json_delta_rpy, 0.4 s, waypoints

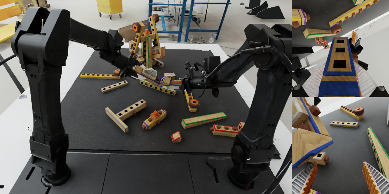R 383 -111 131, 36 87 -35, 87 -45 -23, 63. L 380 25 187, -1 -85 -52, 87 -26 41, 31. Camera -218 11 557, 77 0 -64, 1 -100 1

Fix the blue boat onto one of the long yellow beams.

{"right": {"position": {"x": 70.2, "y": -26.6, "z": -27.7}, "rotation": {"roll": -12.7, "pitch": 24.1, "yaw": -19.8}}, "left": {"rotation": {"roll": 0.1, "pitch": 0.0, "yaw": 0.0}, "grip": 0.22}}
